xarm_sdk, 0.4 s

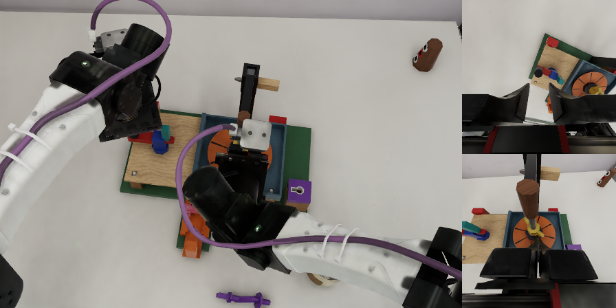R 346 -37 117, 93 -15 -35, -16 -99 1, 0. L 382 157 163, 47 14 -87, 28 -96 -1, 45. Camera -12 22 863, 44 -4 -90, -1 -100 4
right.set_servo_cartesian([345.7, -36.7, 116.8, 177.8, -69.7, -7.0])
right.set_gripper_position(0)
left.set_servo_cartesian([382.3, 157.3, 163.3, -179.6, -29.6, 15.8])
left.set_gripper_position(421)

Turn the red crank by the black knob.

right.set_servo_cartesian([349.3, -29.7, 117.0, 180.2, -70.3, -7.7])
